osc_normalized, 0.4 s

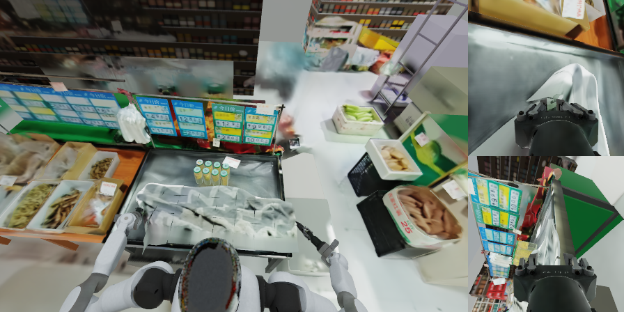R 422 -445 74, 76 62 -20, 1 -32 -95, 55. L 425 602 81, 54 25 -80, 84 -10 53, 20. Camera -54 -49 1323, 63 4 -77, 7 -100 1

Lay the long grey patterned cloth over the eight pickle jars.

[0.163, 0.128, -0.049, 0.002, 0.016, -0.005, -0.04, 0.000, 0.000, 0.000, 0.000, 0.000, 0.000, 1.00]
